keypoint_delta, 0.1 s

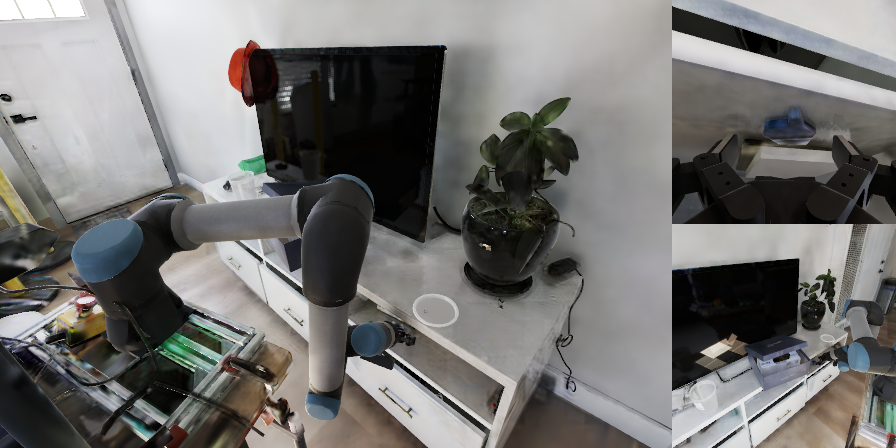R 120 844 703, 34 69 64, -89 0 46, 84. Camera 678, -4 52 85, 100 8 0

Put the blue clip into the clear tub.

R501517515512489500508488513
